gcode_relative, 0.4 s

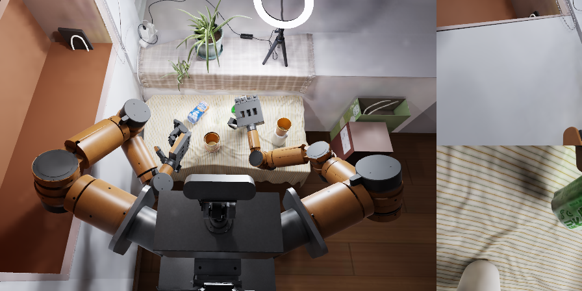R 557 -114 110, 22 -2 -97, -87 45 -21, 61, tips -92 -70 152, -120 -142 148, -86 -152 152, -37 -90 43, -19 -109 34. L 365 267 195, 45 87 -20, 86 -36 35, 116, tips -96 58 161, -153 181 143, -127 202 140, -37 90 41, -19 109 33. Camera -221 3 1391, 42 0 -91, 1 -100 1

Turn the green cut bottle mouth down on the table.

T1 G91 G1 X-7.2 Y29.3 Z-3.8 A22.1 B-4.5 C11.9 S60.1
T2 G91 G1 X0.0 Y0.0 Z0.0 A0.0 B0.0 C0.0 S115.6
